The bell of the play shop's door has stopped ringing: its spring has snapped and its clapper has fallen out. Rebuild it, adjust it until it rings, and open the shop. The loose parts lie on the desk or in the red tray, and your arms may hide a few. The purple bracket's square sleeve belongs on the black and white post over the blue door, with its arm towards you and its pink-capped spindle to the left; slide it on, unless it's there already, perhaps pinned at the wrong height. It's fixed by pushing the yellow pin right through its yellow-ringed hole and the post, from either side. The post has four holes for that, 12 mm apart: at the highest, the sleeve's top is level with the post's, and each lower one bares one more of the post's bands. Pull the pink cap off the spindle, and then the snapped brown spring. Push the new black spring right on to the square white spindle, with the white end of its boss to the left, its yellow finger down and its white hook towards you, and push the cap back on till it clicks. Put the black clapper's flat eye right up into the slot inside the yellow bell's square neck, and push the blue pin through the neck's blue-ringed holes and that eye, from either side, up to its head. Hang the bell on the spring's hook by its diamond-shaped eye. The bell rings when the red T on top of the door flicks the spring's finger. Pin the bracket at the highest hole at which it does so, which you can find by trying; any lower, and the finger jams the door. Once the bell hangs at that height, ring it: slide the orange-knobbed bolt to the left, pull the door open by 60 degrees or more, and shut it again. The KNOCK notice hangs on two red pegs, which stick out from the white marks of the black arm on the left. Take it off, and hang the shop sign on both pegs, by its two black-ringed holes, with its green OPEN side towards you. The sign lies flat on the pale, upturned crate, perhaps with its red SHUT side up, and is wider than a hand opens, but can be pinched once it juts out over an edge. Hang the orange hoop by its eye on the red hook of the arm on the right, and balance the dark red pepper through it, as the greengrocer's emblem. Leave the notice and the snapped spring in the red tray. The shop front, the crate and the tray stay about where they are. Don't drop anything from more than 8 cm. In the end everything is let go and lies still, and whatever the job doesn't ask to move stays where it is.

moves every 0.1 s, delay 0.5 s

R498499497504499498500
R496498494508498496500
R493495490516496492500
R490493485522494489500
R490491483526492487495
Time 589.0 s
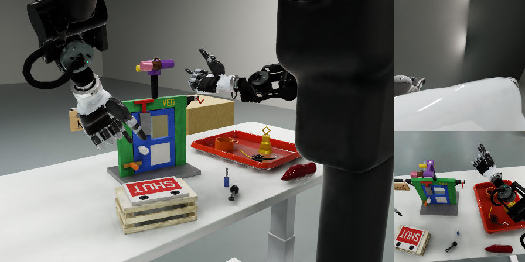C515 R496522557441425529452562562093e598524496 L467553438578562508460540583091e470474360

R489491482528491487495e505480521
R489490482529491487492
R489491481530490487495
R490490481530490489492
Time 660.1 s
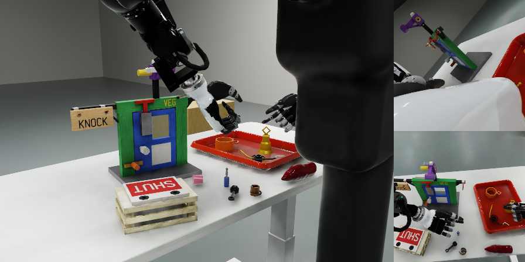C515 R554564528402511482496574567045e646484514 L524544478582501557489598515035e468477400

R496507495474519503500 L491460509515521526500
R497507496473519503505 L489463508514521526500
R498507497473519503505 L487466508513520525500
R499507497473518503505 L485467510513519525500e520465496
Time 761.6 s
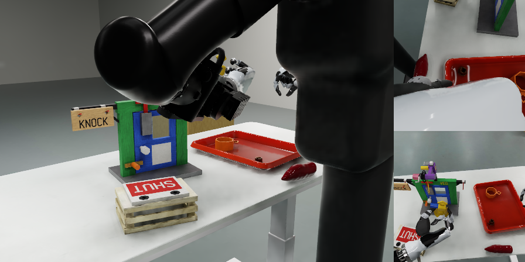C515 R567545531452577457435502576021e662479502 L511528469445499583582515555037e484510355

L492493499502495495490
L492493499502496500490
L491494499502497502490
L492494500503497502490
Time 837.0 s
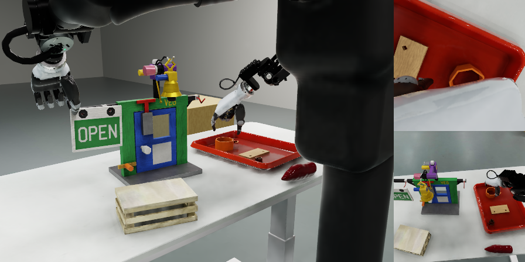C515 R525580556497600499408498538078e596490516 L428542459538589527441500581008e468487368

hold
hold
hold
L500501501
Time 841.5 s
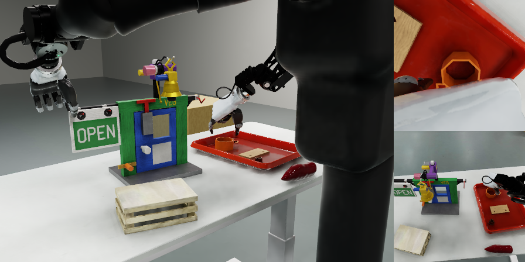C515 R523582560505599517403501524078e591493513 L425544466541587528442501581019e467490378

hold
R500506501
R500512502
R500516501
R500517501
R500516501
R499515500
R498508499500500500460
R499503498500500500460
R499500499500500500460
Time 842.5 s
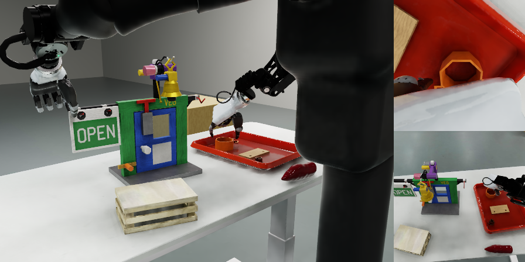C515 R524587561505598517403501525078e590497511 L425544466541587528442501581019e467490378

R499500499500500500460
R499500499500500500460
hold
hold
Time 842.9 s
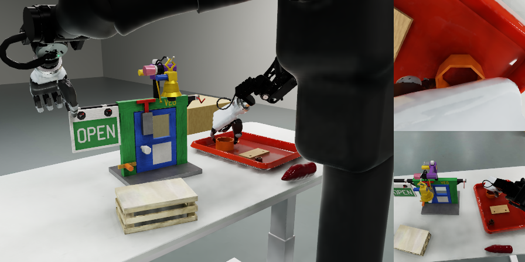C515 R524591562505598517403501525060e588502508 L425544466541587528442501581019e467490378

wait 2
R499490500 L495498497
R500481501 L491495494
R500475502495504503490 L487492492
R501475498490508505490 L485491490
R499478492484513508490 L487490487
R499481489480517510490 L490490486
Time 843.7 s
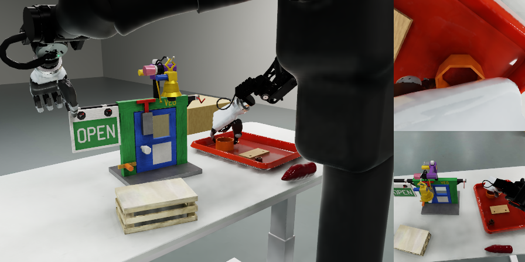C515 R524591561505598516403501524061e589501509 L424544466541587528442501581019e467490379

R499484487477518510490 L496489477
R499485486476518510490 L500487470
R499486485476518510490 L501487464
R501488484476519510490 L500487463
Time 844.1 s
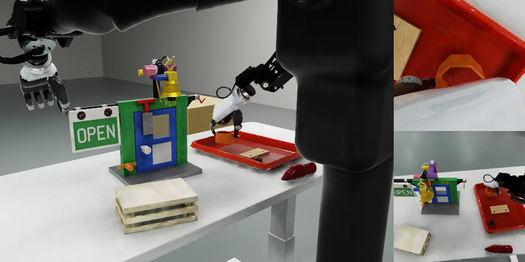C515 R524583559501600505405500532061e592493513 L420542463541587528442501581019e467488378

R501489483475519510490 L500490471
R502490483475518510490 L500493478
R502491483475518509490 L500496489
R502492483475518509490 L499499495
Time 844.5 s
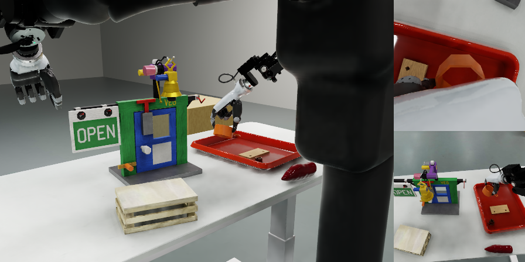C515 R523577552484595473417502556061e598490517 L420537454541586529442501582019e467485371

R500492483474518509490
R501493483474518509490
R501493484474518509490
R501494484474517508490
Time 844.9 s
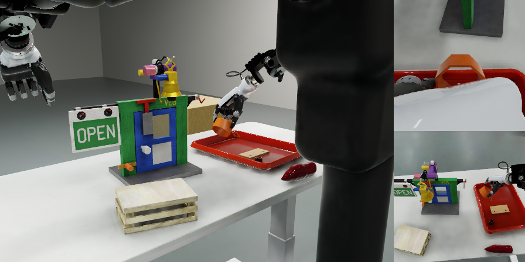C515 R523573544461576448433516573061e606492518 L420534444541587528442501581020e469481363

R501494484474517507490
R501494484474517508490
R501494485474517508490e520519491
R500495485473517507490
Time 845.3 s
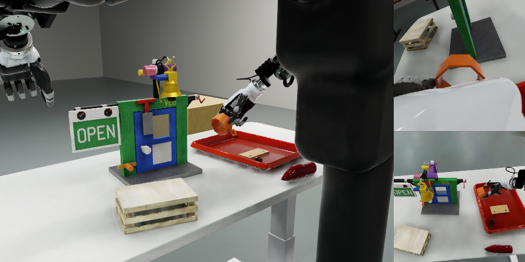C515 R522569536437545437449537578061e613495518 L420534444541587528441501581020e469481362

R499495484472517507490
R499495484473516506490
R499495484473516506490
R499495485473516506490
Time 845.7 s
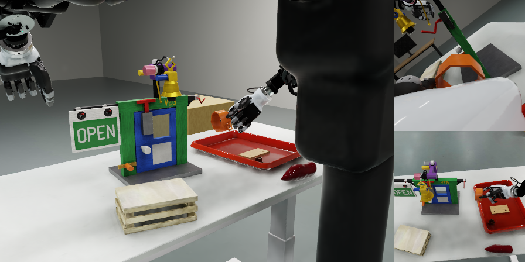C515 R521566528418513443461561569061e620501516 L420533444541587528441501581020e469480362

R499496485472516506490
R497495484472516506490
R496495484472516505490
R496494485472516505490
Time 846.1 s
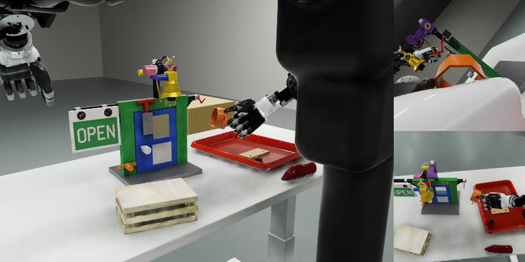C515 R520563521407484466468581548061e626508512 L420533444541587528441501581020e469480362

R495494486473516504490
R495495487474515503490
R495495489475515503490
R495495490477515503490
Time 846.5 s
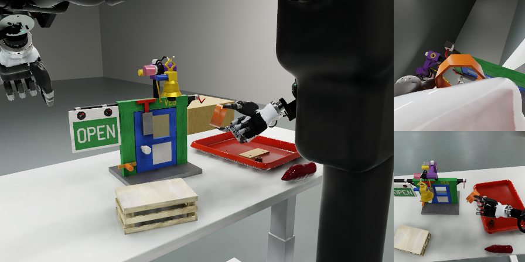C515 R518560514405468498469593520061e630515507 L420533444541587528441501581020e469480362

R495495491478514502490
R495495492479513502490
R495495494481512502490
R496496495481511501490
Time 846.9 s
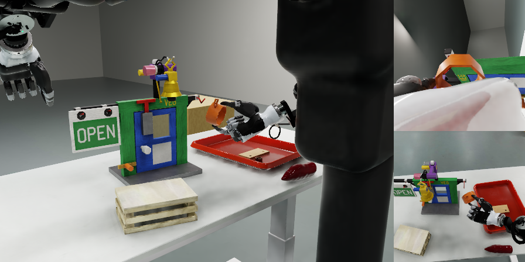C515 R516557508411469532464593490061e633522500 L420533444541587528442501581020e469480362

R496496496483510501490
R496496496484510502490
R495498498485509501490
R495499500486509501490
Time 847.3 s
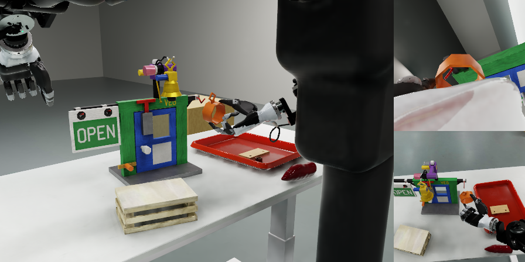C515 R513555505421481558458585470061e632529492 L420533444541587528442501581020e469480362

R494502504490506501490
R493506506494503500490
R496506506
R499501502
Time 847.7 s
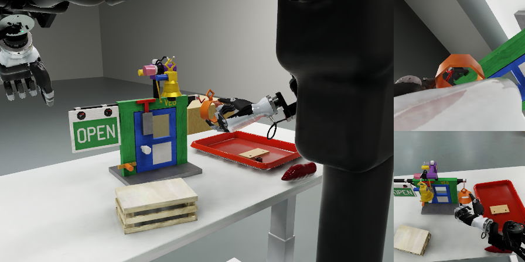C515 R511553504430496572451576457061e629533485 L420533444541587528442501581020e469480362

hold
hold
hold
hold
